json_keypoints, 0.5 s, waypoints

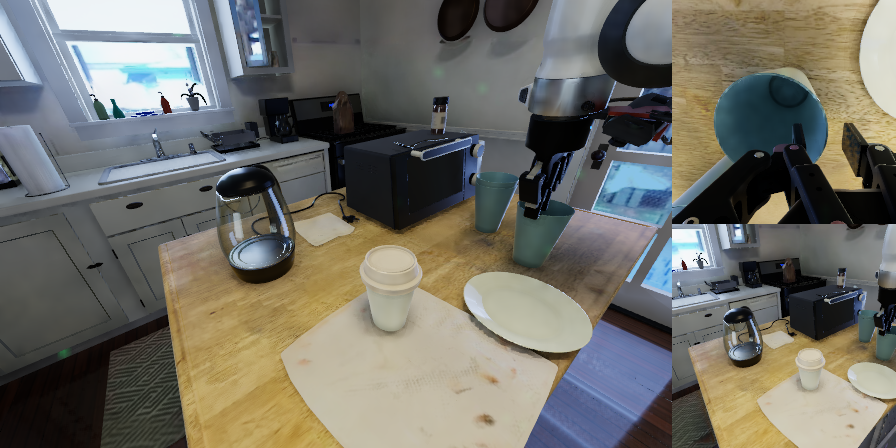R 494 -130 137, 0 -15 -99, 5 99 -15, 34. Camera 376 410 353, 71 -53 -46, -62 -78 -7
{"arm": {"points": [493.2, -112.2, 255.2, 492.1, -156.7, 140.6, 495.0, -103.7, 132.6]}}

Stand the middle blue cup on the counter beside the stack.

{"arm": {"points": [536.0, -133.1, 307.8, 534.1, -177.5, 193.1, 537.0, -124.3, 185.1]}}
